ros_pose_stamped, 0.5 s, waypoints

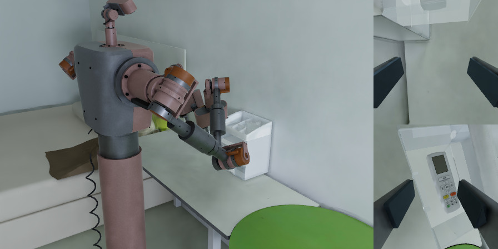R 455 -45 240, 38 30 -87, 90 -34 28, 52. L 491 128 222, 21 -26 -94, -97 3 -22, 78. Camera -546 -1219 837, 55 76 -34, 81 -59 0
right_pose: {position: {x: 0.4548, y: -0.0452, z: 0.2401}, orientation: {x: -0.779, y: -0.575, z: -0.251, w: 0.008}}
right_gripper: {position: 0.0525}
left_pose: {position: {x: 0.4905, y: 0.1281, z: 0.2222}, orientation: {x: 0.677, y: -0.716, z: 0.170, w: 0.014}}
left_gripper: {position: 0.0780}

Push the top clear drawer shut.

right_pose: {position: {x: 0.4056, y: -0.0458, z: 0.2314}, orientation: {x: -0.863, y: -0.332, z: -0.380, w: 0.002}}
right_gripper: {position: 0.0523}
left_pose: {position: {x: 0.4905, y: 0.1282, z: 0.2222}, orientation: {x: 0.677, y: -0.716, z: 0.170, w: 0.014}}
left_gripper: {position: 0.0777}
